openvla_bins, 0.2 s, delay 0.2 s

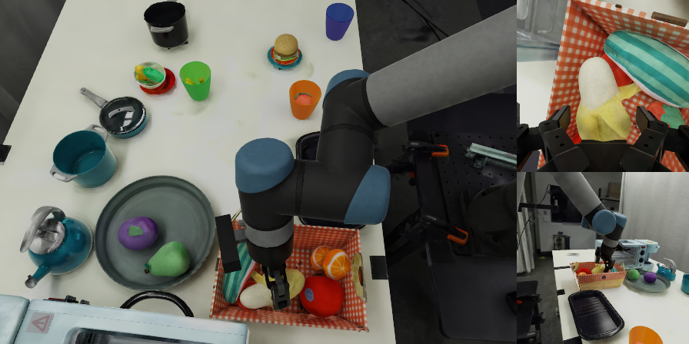R 27 202 639, 8 75 66, -21 -63 74, 76. Camera 750, 1 -46 -89

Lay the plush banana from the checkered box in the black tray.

128 129 129 128 128 128 228
